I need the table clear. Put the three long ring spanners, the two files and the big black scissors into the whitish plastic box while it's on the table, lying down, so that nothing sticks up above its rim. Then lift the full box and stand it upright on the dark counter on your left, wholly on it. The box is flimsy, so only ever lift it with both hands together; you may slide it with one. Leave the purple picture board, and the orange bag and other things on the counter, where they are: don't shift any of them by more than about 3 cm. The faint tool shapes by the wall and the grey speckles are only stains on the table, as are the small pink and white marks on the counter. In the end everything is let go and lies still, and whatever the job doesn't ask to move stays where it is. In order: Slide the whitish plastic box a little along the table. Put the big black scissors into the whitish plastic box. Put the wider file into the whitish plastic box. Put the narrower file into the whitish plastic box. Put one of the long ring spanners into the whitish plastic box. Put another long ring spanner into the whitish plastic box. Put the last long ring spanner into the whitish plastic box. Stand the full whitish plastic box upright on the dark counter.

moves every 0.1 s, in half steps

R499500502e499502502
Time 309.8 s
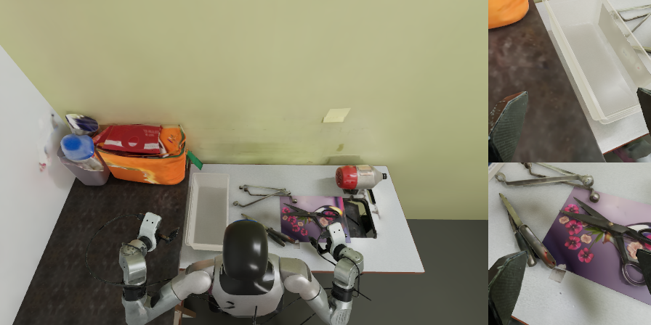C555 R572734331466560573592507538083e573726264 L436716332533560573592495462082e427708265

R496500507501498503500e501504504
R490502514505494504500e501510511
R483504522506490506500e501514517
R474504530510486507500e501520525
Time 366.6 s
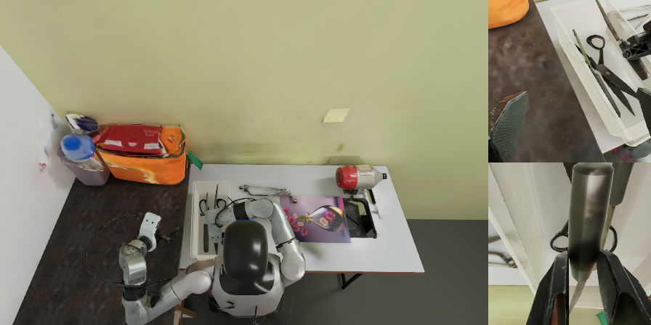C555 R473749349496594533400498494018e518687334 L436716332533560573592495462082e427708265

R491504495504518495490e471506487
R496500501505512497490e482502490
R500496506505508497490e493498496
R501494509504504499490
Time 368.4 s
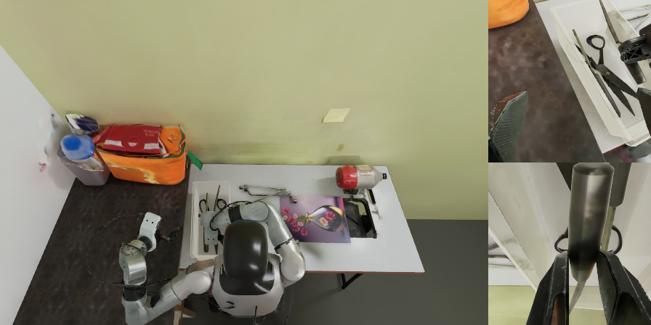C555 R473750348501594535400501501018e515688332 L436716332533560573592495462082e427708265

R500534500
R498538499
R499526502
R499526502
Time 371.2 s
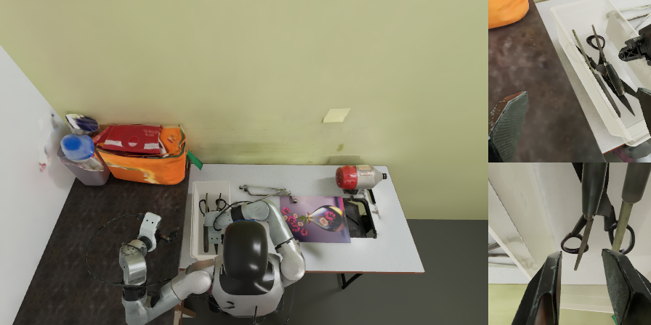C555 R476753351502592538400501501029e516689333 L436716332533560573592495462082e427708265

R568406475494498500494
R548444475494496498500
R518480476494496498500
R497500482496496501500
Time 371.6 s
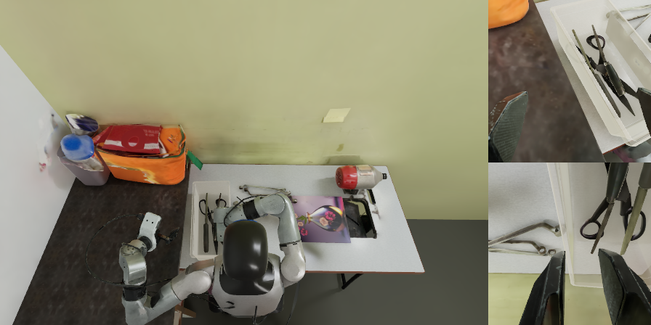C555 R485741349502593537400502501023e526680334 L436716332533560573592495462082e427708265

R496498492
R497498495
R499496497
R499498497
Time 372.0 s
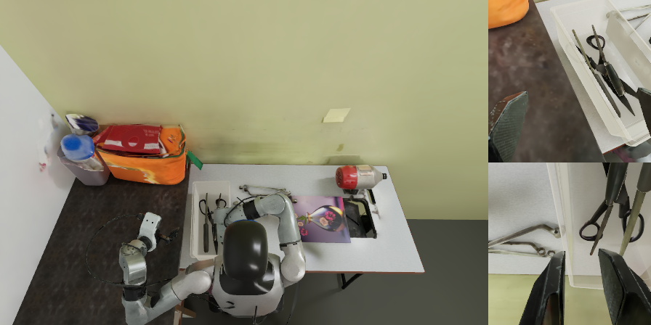C555 R485741348502593536400502500023e526680334 L436716332533560573592495462082e427708265

hold
hold
hold
R500500506499506502500e499504502
R502504526498518506500e505512506
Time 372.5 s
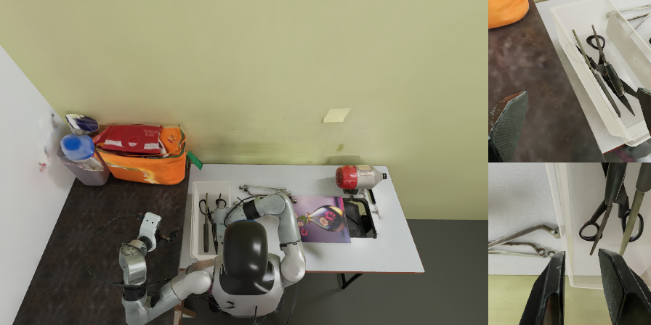C555 R484741349501593535400501502023e527681335 L436716332533560573592495462082e427708265

R508510555496538513500e512528514
R523520582497558518500e519542519
R541530603498576520500e525552520
R566540612501586517500e526558518
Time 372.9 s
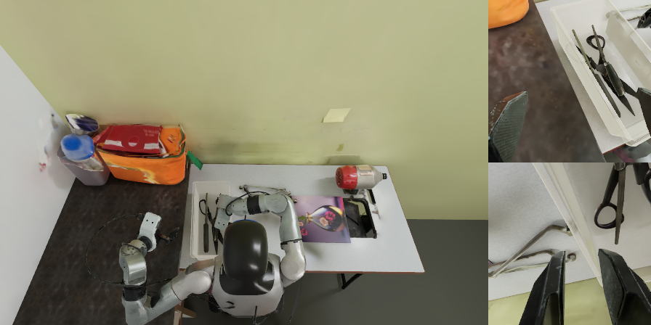C555 R489746361504595530408492537023e530688338 L436716332533560573592495462082e427708265

R593548612500592513500e529562515
R613556600502592507500e530562511
R624558580502586501500e527558506
R620554558502574494500e522550503
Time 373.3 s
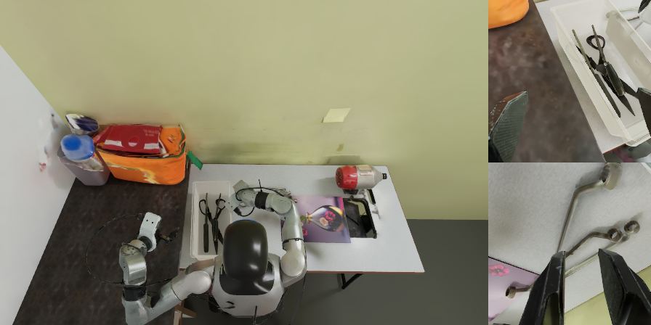C555 R508758376515596523441490580023e536699340 L436716332533560573592495462082e427708265

R603542540502558492500e517538499
R570524524504538493500e511524499
R536508513504518495500e504510499
R514500509503504497500
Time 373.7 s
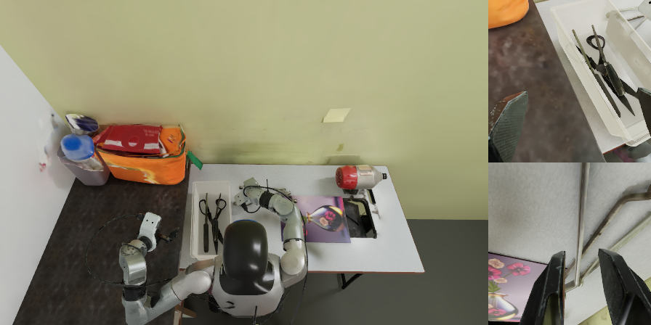C555 R519762380522596519460491591023e538704339 L436716332533560573592495462082e427708265

R506498506
R503498505
R503498505
R503498505
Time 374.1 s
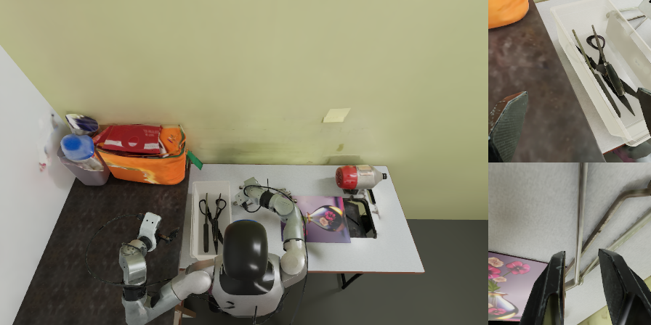C555 R520762380522596519461491591023e538704339 L436716332533560573592495462082e427708265

hold
hold
hold
hold
R499512502503500499500
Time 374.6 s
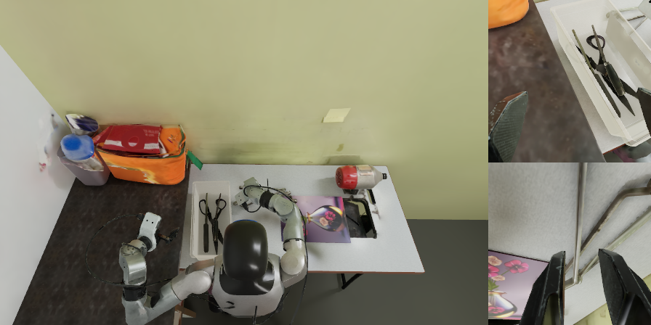C555 R520762380523595519460491591023e538704339 L436716332533560573592495462082e427708265

R499522502
R501528504504502501500
R504528508506502502500
R504530508
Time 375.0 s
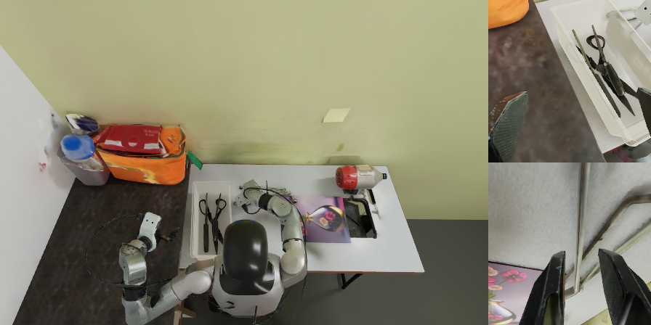C555 R520767381523595521460489591023e537707339 L436716332533560573592495462082e427708265

R503528505504500499500
R504528508
R508530509
R511532512
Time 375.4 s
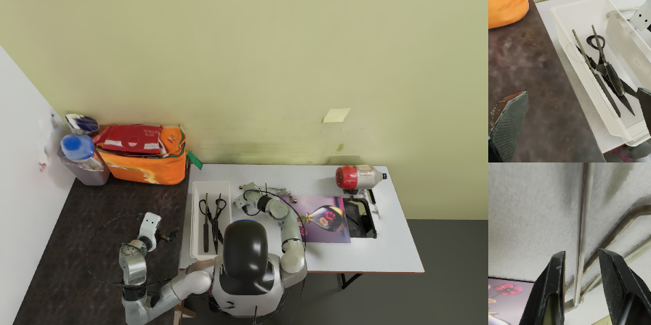C555 R520773382523595522460488591023e535711338 L436716332533560573592495462082e427708265

R510522509
R510520509
R510524507
R509522505
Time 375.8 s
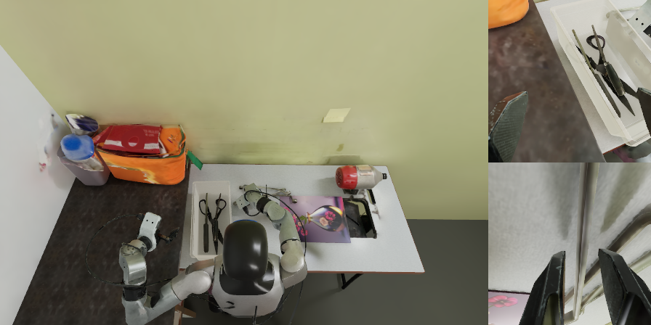C555 R521777383522595522461488591023e533714337 L436716332533560573592495462082e427708265

R509512505
R505504504502500501477
R504504501500500500477
R503504499500498500491
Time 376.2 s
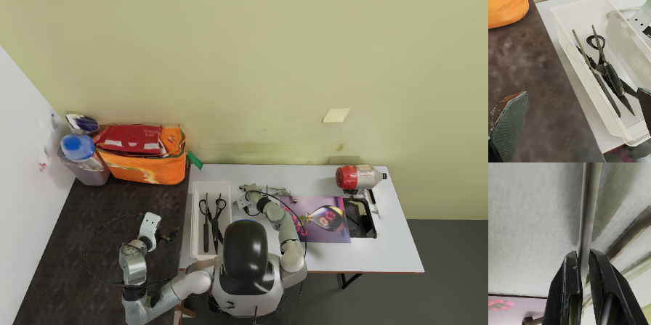C555 R521777384522595523461487591007e532714337 L436716332533560573592495462082e427708265

R503502499501500498494
R501502498500500500494
R503502499501500498494
R501488498
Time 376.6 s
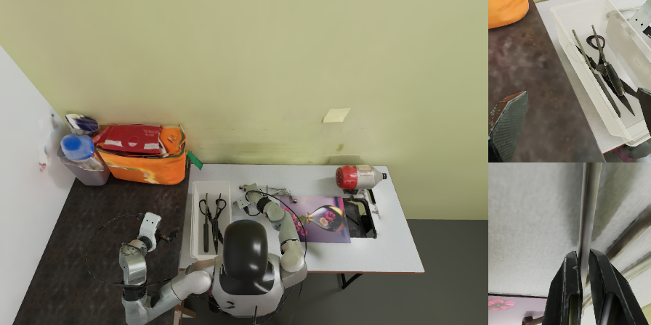C555 R522777384522595523460487591007e532714337 L436716332533560573592495462082e427708265

R503474499
R501436498
R503400503
R501382498501486503494
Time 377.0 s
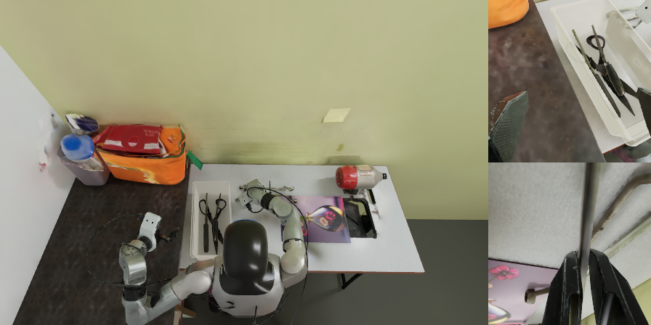C555 R524766384524594524459488591007e539706339 L436716332533560573592495462082e427708265

R492382491499472504494
R490382491496460505494
R488380492496456505494
R485420493496470505494
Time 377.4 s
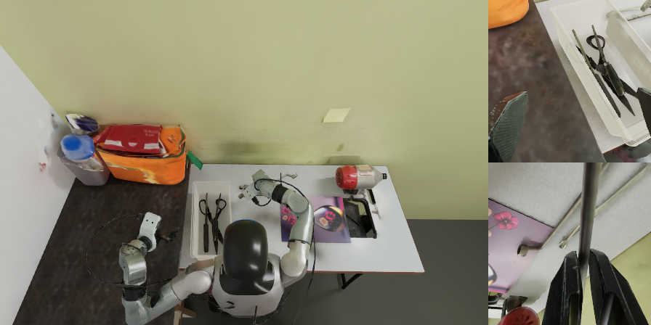C555 R526746383520594527443489582007e548693338 L436716332533560573592495462082e427708265

R483462495499484504494
R484488497501494504494
R487488502
R490486505
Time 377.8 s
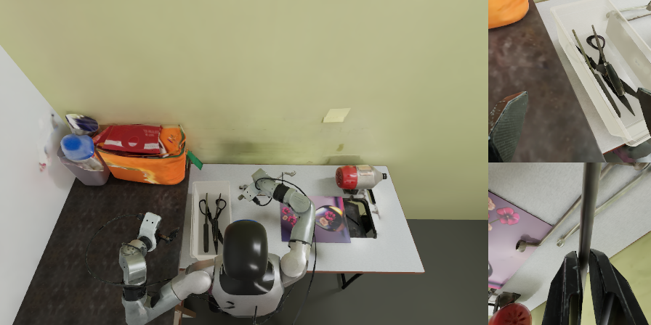C555 R525745382518595526439490579007e549691338 L436716332533560573592495462082e427708265

R492486506
R494488506
R496490505
R499494502
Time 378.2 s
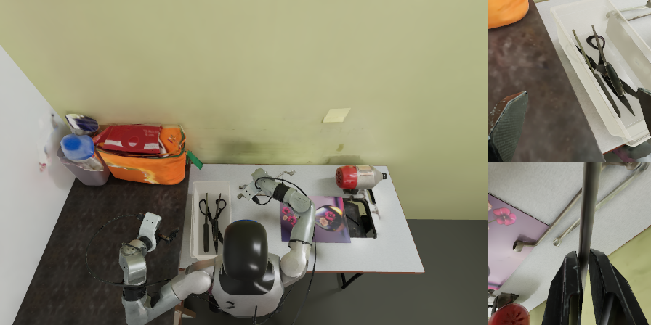C555 R524743383517595527439488579007e549691338 L436716332533560573592495462082e427708265

hold
hold
hold
hold
R479500500500492500494e489500501
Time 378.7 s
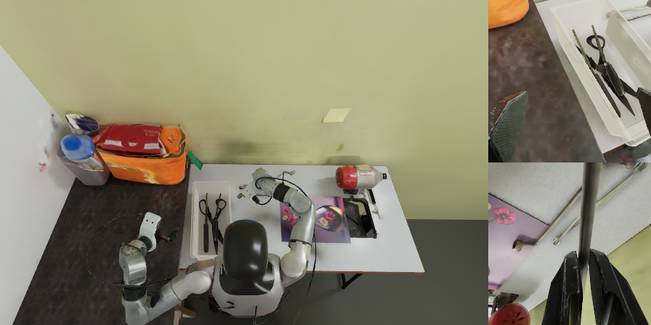C555 R524743383517595527439488578007e548690338 L436716332533560573592495462082e427708265

R426498494503468503494e469496505
R360496480508436507494e441490507
R306498450510410507494e420486502
R281508409506392506494e405486496
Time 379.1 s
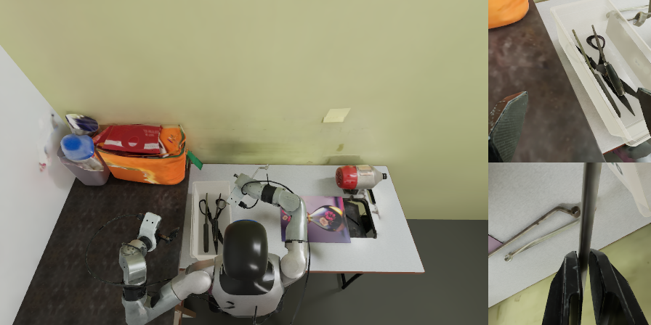C555 R498741378499593537414481546007e538688338 L436716332533560573592495462082e427708265

R290520372500388506494e401488488
R327526354495398503494e412490481
R377530363492418500494e429494478
R431526403492446500494e455500484
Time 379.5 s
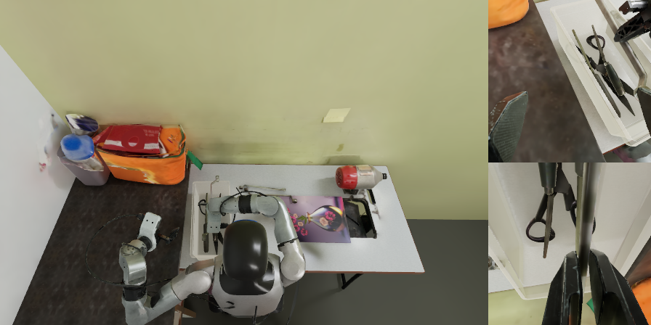C555 R467744354476593528403479489007e522686335 L436716332533560573592495462082e427708265

R474516454494476500494e483502493
R498510487496494499494
R501508496
R503508497
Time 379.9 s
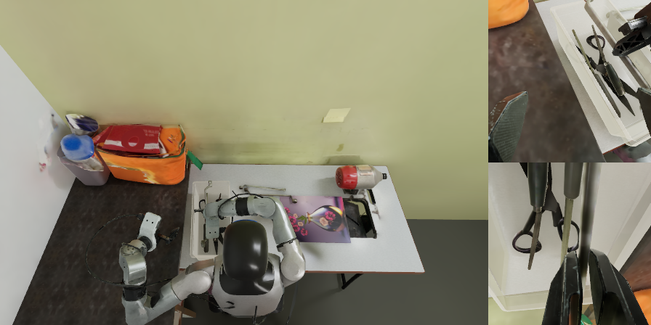C555 R465745350474593525404479482007e520686335 L436716332533560573592495462082e427708265

R503506499
R504506501
R504506501
R502504501
hold
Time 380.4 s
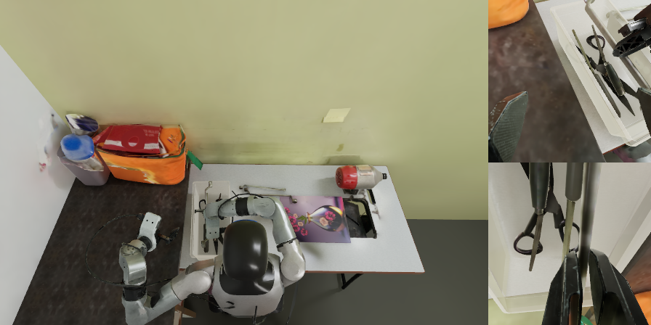C555 R465746350475594524404479482007e520686335 L436716332533560573592495462082e427708265

hold
hold
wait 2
R500512500
R500524500
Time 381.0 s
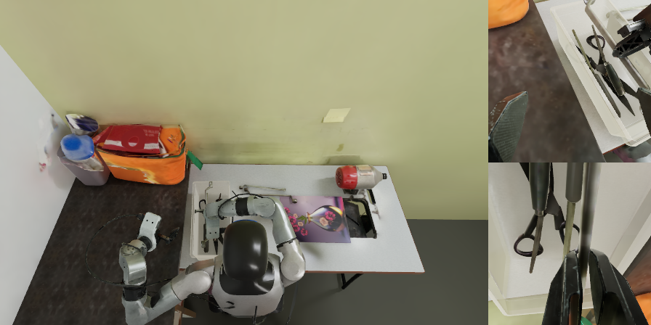C555 R465747350475594523404479483007e520687335 L436716332533560573592495462082e427708265

R500532500
R501532504
R500522506
R500524506
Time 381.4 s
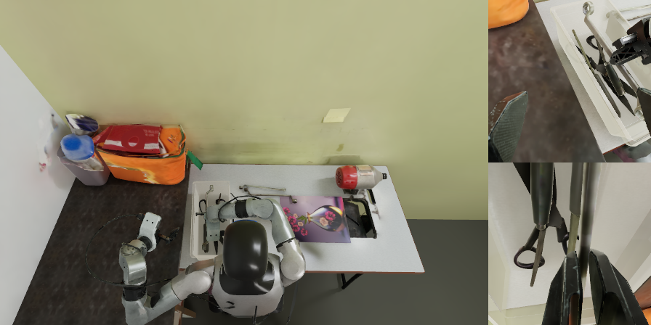C555 R466753349475594523404479483007e519691335 L436716332533560573592495462082e427708265

R498526506
R498532506
R500530506
R500522506
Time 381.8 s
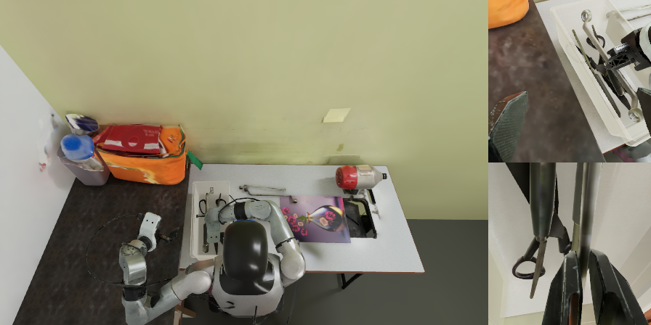C555 R465758349475594522404478484007e518694335 L436716332533560573592495462082e427708265

R500522506
R499528504
R499532504
R501532504
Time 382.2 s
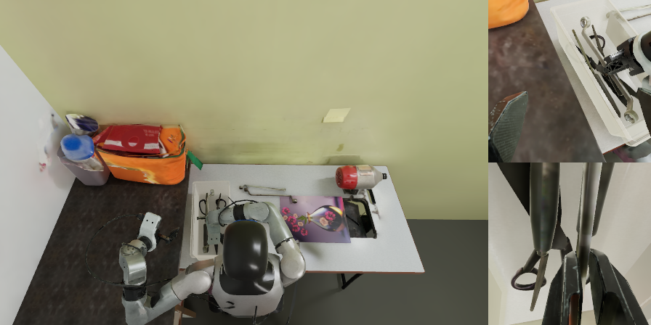C555 R465763349475594522404478484007e518697335 L436716332533560573592495462082e427708265

R500522506
R500522506
R498524506
R501520504
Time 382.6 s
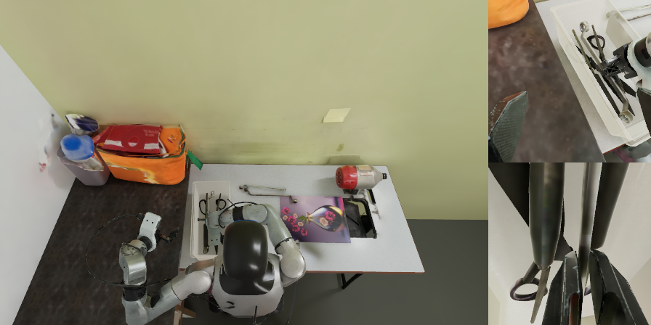C555 R465767349475594523404478484007e517700334 L436716332533560573592495462082e427708265

R501512504
R501506503504498499514
R499504502503500499512
R500502500503498499508
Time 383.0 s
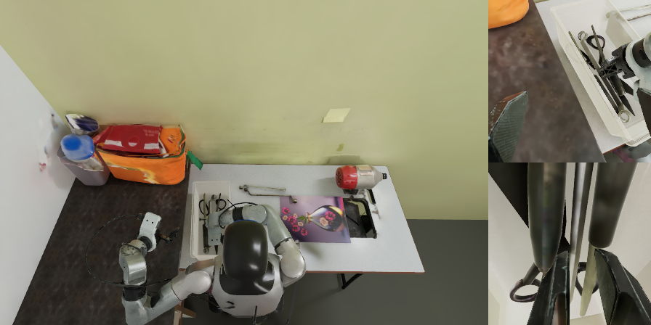C555 R465768350475594524404478485017e517701334 L436716332533560573592495462082e427708265

hold
R502504494
R502504494
R503466497
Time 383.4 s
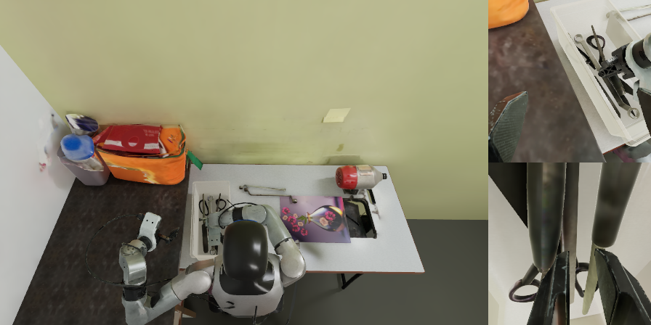C555 R465768350475594525404478484017e517700334 L436716332533560573592495462082e427708265

R505428497
R515408492
R526414485
R547426483
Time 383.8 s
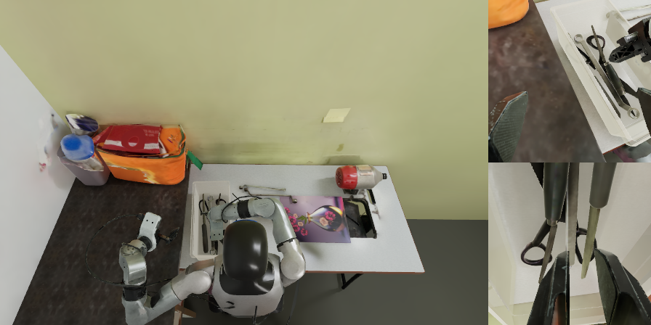C555 R470753352475593526404479483017e523689336 L436716332533560573592495462082e427708265

R560432483
R572438483496498501505
R575440481496498501505
R547464483
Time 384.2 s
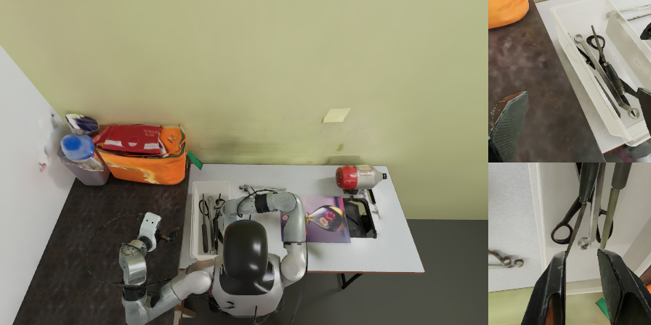C555 R482742352475593527403479485022e536681336 L436716332533560573592495462082e427708265

R516488482496494499500
R496500486
R498498493
R497496495
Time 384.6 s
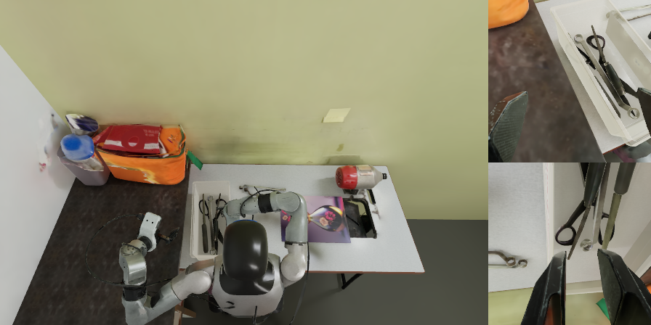C555 R484741351476594525404479483022e538679336 L436716332533560573592495462082e427708265

R497496497
R496496499
hold
hold
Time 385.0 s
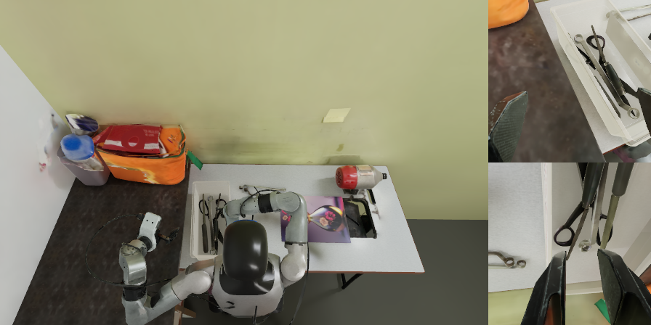C555 R484741350475594525404479483022e538680336 L436716332533560573592495462082e427708265

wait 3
R500500506499506504500e502504501
R502504528495524509500e505512504
R506508561492550519500e510524509
R520516596490578526500e515536513
R545526619489600528500e519544514
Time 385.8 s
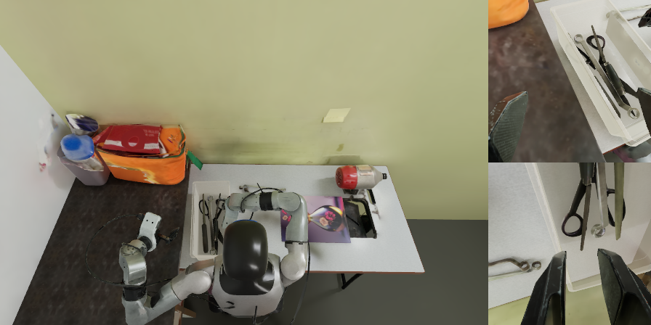C555 R485743361474592528406469515022e540684337 L436716332533560573592495462082e427708265

R576536632488616526500e521550513
R612550631490626520500e522554511
R644560616491630514500e523554507
R665568589492626506500e522552503
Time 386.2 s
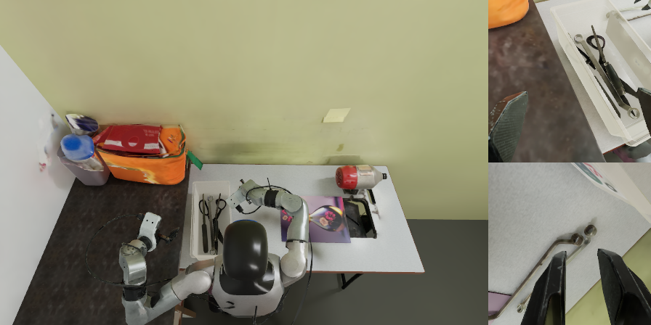C555 R504754381488593535446464576022e543694339 L436716332533560573592495462082e427708265

R671568557490616497500e521548500
R659562526492600491500e517542499
R632546507495580490500e513532498
R589528498496550492500e509518499
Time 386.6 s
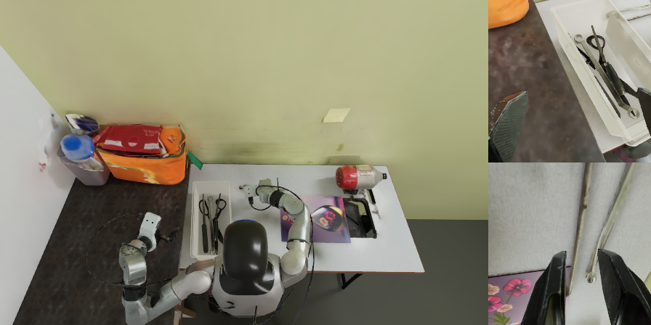C555 R527764385509595530492470595022e546701339 L436716332533560573592495462082e427708265

R548510500500524494500e504508499
R522502503501508496500
R512502502
R508500502
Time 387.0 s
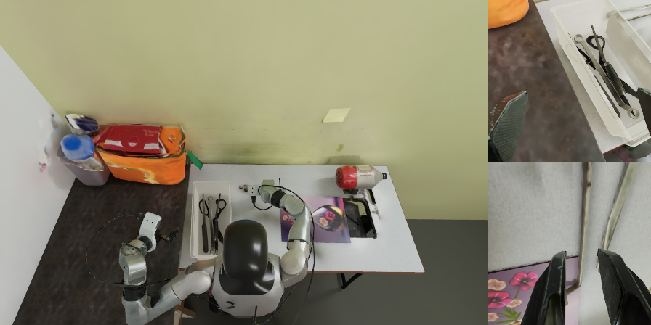C555 R532765385514595528502471596022e547702339 L436716332533560573592495462082e427708265

R508498502
R508500502
R506500502
R506500502
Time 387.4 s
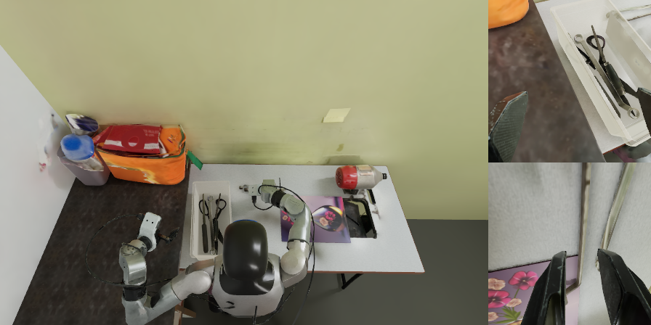C555 R533765385514595528503471596022e547702339 L436716332533560573592495462082e427708265

R504500501
hold
hold
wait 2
R503510505503500499500
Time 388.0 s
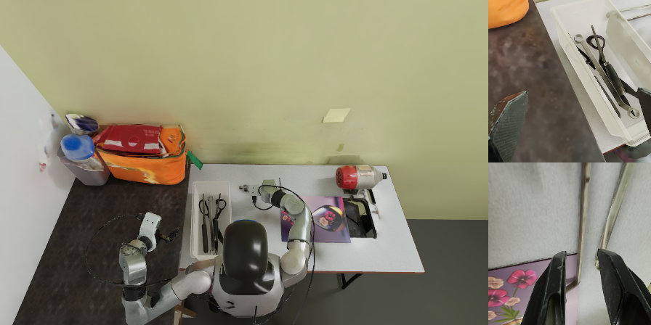C555 R533765385515595529502471596022e547702339 L436716332533560573592495462082e427708265

R503522509
R504528514504500499500
R505526518506500500500
R505526518506500500500
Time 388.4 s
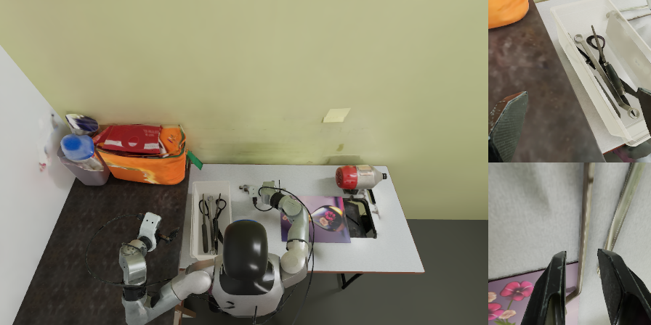C555 R534770387515594530502469595022e546706339 L436716332533560573592495462082e427708265

R505528516
R505528516
R507518513
R507516513
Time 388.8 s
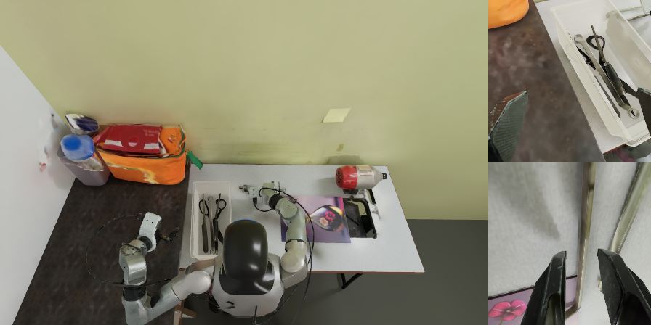C555 R535775389515594532502467594022e543710338 L436716332533560573592495462082e427708265

R505520510
R505518510
R508508509
R506506502499500497478
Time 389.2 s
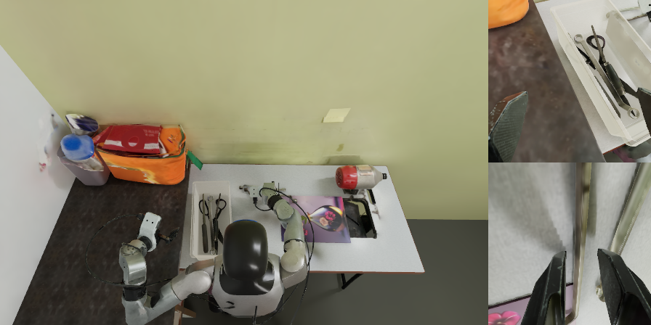C555 R535777391515593533502467594016e540713338 L436716332533560573592495462082e427708265

R503506499498500499478
R500502500500500500491
R501502498500498500492
R501502498498500499492
